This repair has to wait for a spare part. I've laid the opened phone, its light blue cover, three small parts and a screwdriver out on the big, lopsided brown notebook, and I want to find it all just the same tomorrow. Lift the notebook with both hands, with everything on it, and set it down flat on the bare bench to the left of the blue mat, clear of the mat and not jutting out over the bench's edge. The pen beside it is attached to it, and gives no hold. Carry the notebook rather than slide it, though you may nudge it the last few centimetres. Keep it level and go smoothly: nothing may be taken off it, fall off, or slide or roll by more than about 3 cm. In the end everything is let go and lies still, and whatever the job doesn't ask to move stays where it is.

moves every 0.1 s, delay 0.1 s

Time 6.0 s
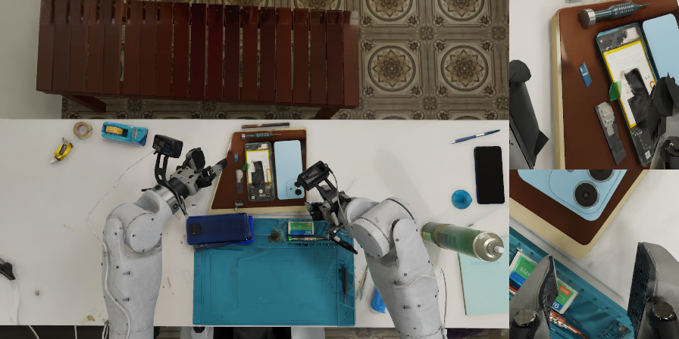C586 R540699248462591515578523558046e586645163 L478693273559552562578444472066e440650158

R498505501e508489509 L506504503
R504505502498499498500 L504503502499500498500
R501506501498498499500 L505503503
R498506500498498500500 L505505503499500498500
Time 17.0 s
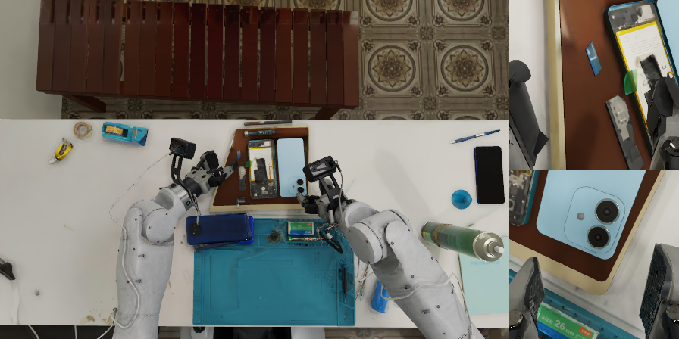C586 R536698254458585533589531532063e600634166 L484707273564549559573438472066e441647163

R499501498478546518500 L499504497
R497501498478546519500e477529485 L500503498
R497501498479546519500e469533483 L500502499
R503506494478547519500
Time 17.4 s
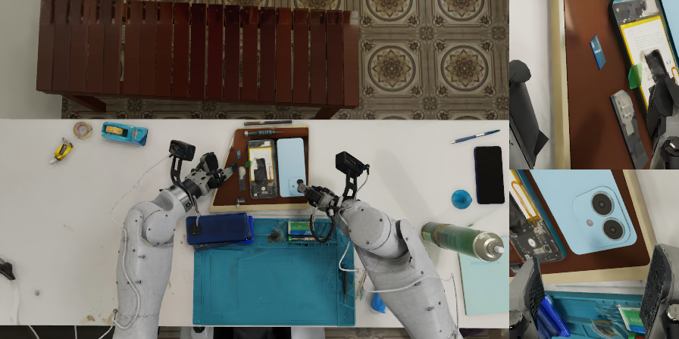C586 R537697254460585535574552458063e594641162 L483708272564548560573437472066e441648163

R497501498488526512500
R506502498481536512500e528470514
R509504496474549516500e513487505
R509506494467561521500e494508494
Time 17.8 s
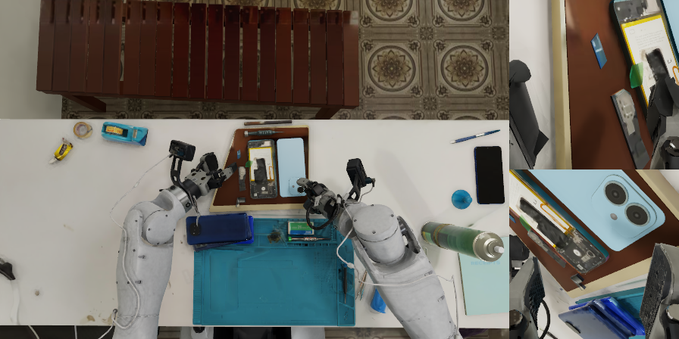C586 R534696256457581539544557431063e594642161 L483708272564549559573437472066e441648163

R509508489460570525500
R506510484458571527500e477524486
R503512477456569530500e478522486
R507519471456552520500e480511499
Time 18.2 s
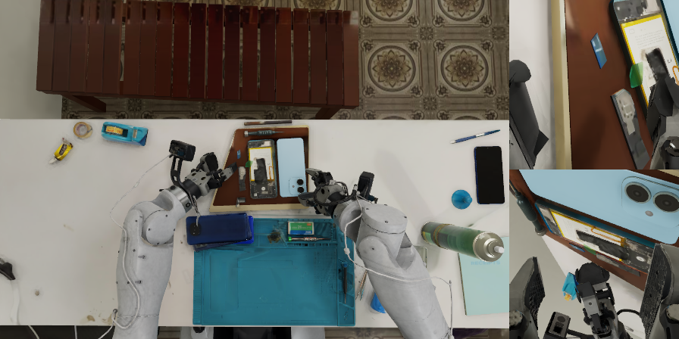C586 R537695260462580547488546412063e591644161 L483708272564549559573438472066e441648163

R504520469459532511500e481501512
R503518478468515503500e483492523
R505511497482503498500
R505506502491500498500
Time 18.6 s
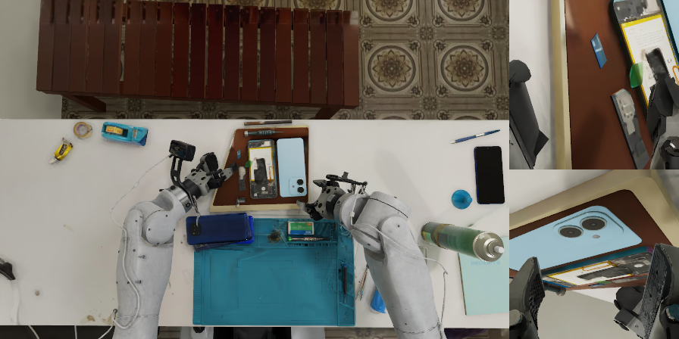C586 R539702252466592520451501413063e585645165 L483708272564549559573438472066e441648163

R503505501494501499500
R504507499493500498500e500487514
R504508499493500498500e501485515
R507506501495500498500
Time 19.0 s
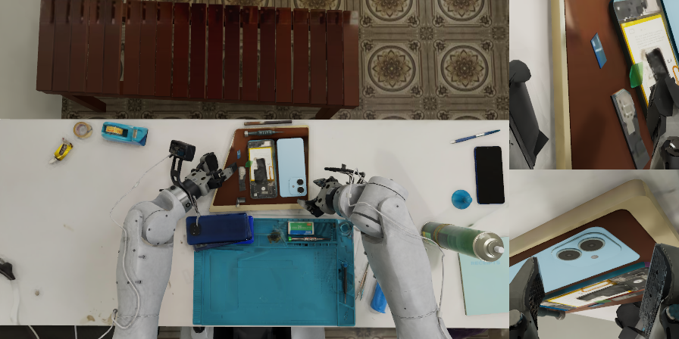C586 R540705252467594509451492413063e582641171 L483708272564549559573438472066e441648163

R505504500497500499500
R502504499496500499500
R502505499495500499500
R503505500495500499500e497486513
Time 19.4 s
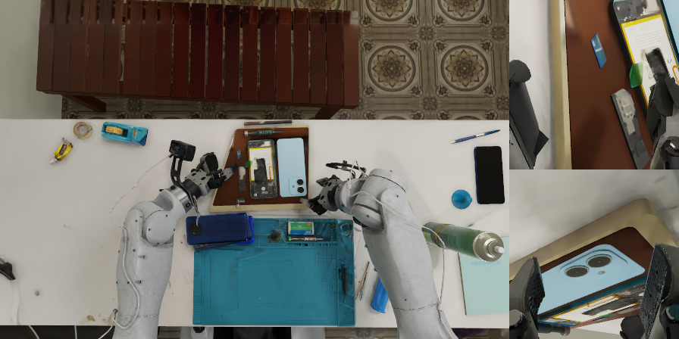C586 R542707252470595504450487414063e581638174 L483708272564549559573438472066e441648163

R502503500497500499500e501489509
R505501501
R502500500
hold
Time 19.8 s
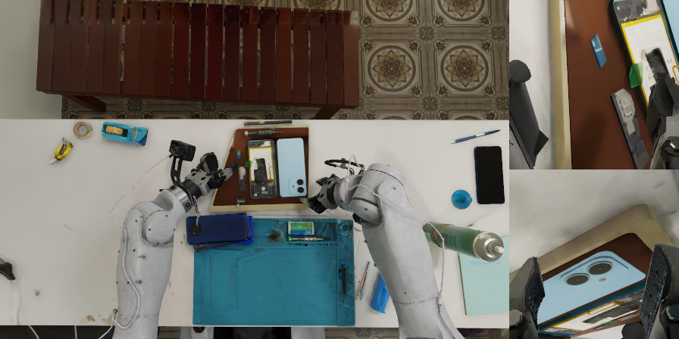C586 R542708252470595500450485414063e580635177 L483708272564549559573438472066e441648163

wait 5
R499502501501502503494 L501500501
R497503501502503505494 L501500502500501500500
R497505501502504506500 L501500503
R495506501502504507500 L501500504
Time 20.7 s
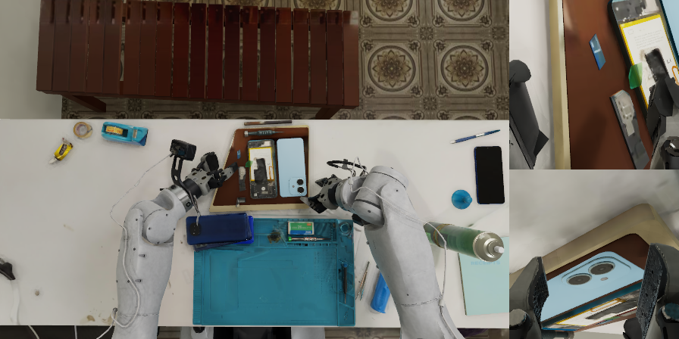C586 R542709252466594503449484416058e582636176 L484708272565548559573438471066e441647164

R496506501502504506500 L502500503
R497506501502503505500e506501497 L502500502
R497505501501502503500e505499499 L502500502
R500505500500501501500 L503500501
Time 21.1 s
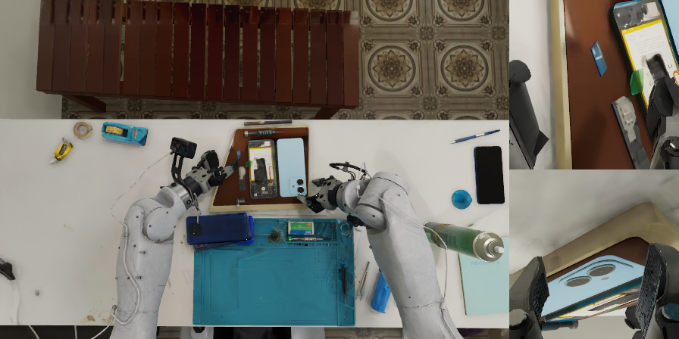C586 R540711253458591507446482418057e583637174 L484708273565549559573438471066e441646165

R498503501 L503500500
R498503500 L504500499
R496503500 L504500499
R496502500 L505500499
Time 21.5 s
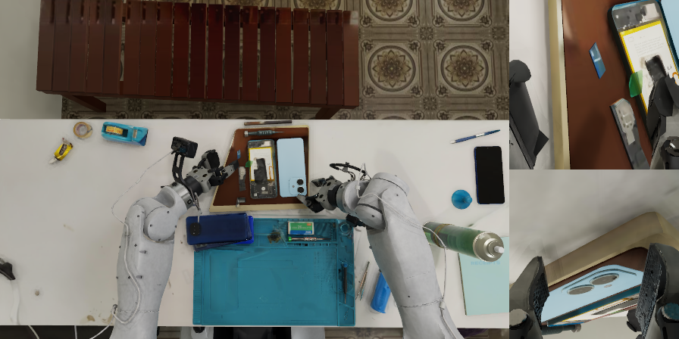C586 R540712253458590508445482418057e583637174 L485708273565549559573438471066e441646165

R496501500 L505501499
R495501499 L505500498
R495501500 L505500498
R494501499501500501500 L505500498
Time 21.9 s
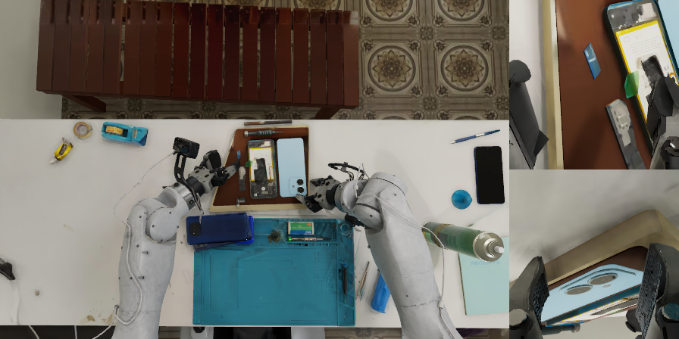C586 R539712253458590508445482418058e583637174 L486708273565548559573438471066e442646165

R493500499 L505500499
R493500499e501497502 L505500499
R493500499e500497503 L505500498
R494500498 L505500498
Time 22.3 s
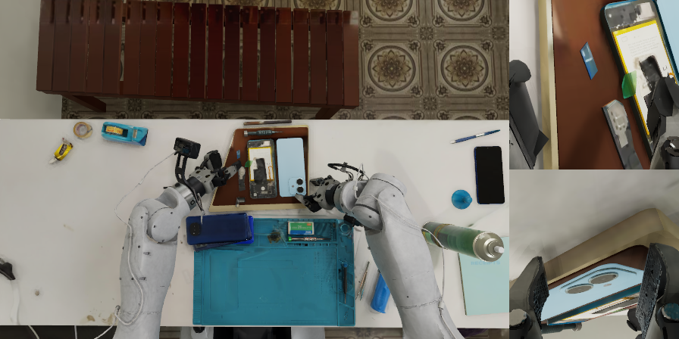C586 R538712253458590509444482419058e584637174 L486708273564549559573438472066e442646165

R494500498 L505500498
R494500499 L505500499
R494500499 L505500498
R494500499 L505500498
R494500499 L505500498
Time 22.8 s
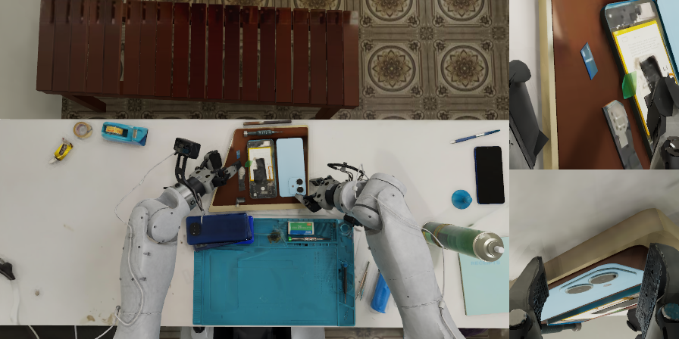C586 R538712253458590509445483419058e584636174 L486708273564549559573438472066e442646165

R494500499 L505500499
R494500499 L505500499
R494500499 L505500498
R494500499 L504500498
R494500499 L504500498
R494500499 L505500498
R493499499 L505500498
R493498500500499502500 L506499498500502499500
R492497500 L507499498
R491497501 L507499498
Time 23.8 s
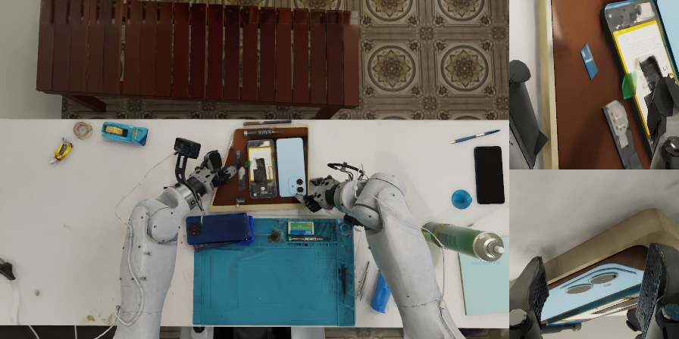C586 R538712253458590509445482419058e584636174 L486708273564549559573438472066e442646165

R490496501501500502500 L507498499
R489495502 L507497499501501499500
R489495502501499503500 L508496500
R489494503501499503500 L508495501
